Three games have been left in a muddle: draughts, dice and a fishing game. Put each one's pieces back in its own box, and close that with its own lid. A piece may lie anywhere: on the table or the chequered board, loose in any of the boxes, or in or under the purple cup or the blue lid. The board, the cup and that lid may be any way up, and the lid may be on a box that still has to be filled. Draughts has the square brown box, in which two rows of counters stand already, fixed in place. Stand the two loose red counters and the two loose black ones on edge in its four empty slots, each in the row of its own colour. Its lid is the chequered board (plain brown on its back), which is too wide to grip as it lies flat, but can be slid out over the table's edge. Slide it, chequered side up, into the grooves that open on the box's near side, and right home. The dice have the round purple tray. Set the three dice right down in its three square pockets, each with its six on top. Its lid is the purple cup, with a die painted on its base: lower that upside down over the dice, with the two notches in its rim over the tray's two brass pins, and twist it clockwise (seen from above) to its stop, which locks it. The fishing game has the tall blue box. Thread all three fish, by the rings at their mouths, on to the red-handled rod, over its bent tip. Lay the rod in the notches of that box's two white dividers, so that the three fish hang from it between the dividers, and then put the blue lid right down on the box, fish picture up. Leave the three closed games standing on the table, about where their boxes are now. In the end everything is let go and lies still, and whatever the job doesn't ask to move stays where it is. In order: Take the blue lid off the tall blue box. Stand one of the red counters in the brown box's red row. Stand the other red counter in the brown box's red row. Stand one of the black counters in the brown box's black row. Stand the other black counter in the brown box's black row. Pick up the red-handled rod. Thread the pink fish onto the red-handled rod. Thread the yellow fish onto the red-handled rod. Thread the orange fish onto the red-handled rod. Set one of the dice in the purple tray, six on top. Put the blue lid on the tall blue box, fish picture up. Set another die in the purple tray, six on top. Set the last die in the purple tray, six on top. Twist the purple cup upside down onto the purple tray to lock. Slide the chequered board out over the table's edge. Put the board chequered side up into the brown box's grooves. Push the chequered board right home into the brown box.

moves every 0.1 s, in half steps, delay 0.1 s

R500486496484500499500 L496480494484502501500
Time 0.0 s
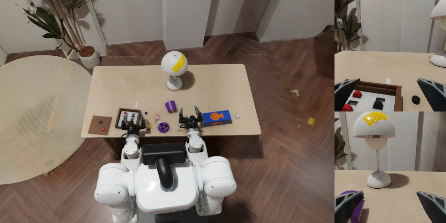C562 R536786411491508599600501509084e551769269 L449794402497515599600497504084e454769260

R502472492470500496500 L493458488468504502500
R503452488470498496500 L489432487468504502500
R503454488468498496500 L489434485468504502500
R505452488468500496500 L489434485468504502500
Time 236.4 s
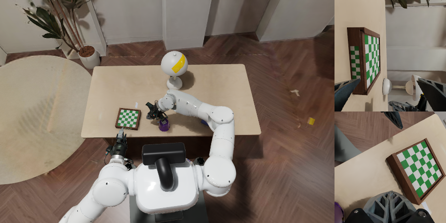C562 R472797395444583494430457556000e567719354 L437794373511509599501400509084e406744248

R500488504 L494500498
R496488504 L494502498
R496488506 L494502498
R498488506 L494502498
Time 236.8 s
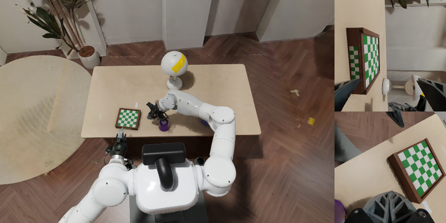C562 R472796395444583494430456556000e568719354 L437794373511509599501400509084e406743248

R498492504 L494502500
R498494502 L496500500
R498496500
hold
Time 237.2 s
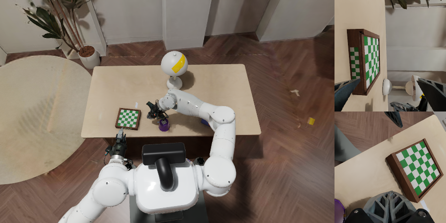C562 R472795395444582494430456556000e568718354 L437794373510509599501400509084e406743248

hold
R500500502500500500540
R500500502500500500540
R500500500500500500540
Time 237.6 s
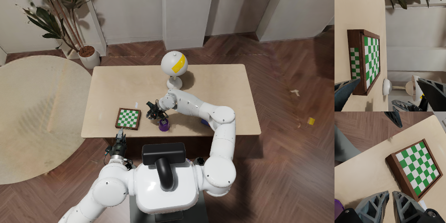C562 R472795395444582494430456556032e568718354 L437794373510509599502400509084e406743248

R498500498500500500540
R498500500500500500540
R500500500500500500525
R500500500500500500509
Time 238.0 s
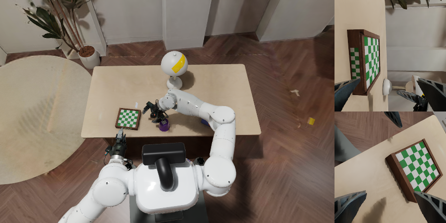C562 R472795395444582494430456556083e568718354 L437794373510509599502400509084e406743248

hold
hold
hold
hold
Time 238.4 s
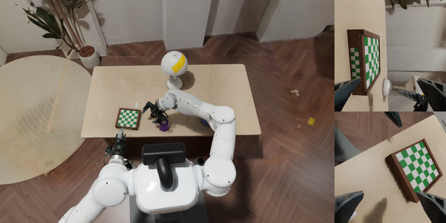C562 R472795395444582494430456556084e568718354 L437794373510509599502400509084e406743248

hold
hold
hold
hold
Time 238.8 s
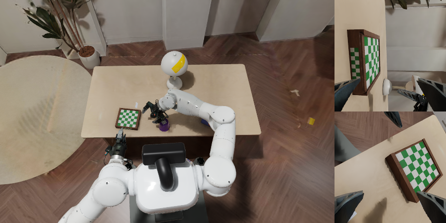C562 R472795395444582494430456556084e568718354 L437794373510509599502400509084e406743248

hold
hold
hold
hold
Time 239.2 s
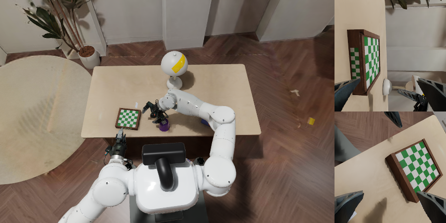C562 R472795395444582494430456556084e568718354 L437794373510509599502400509084e406743248

done
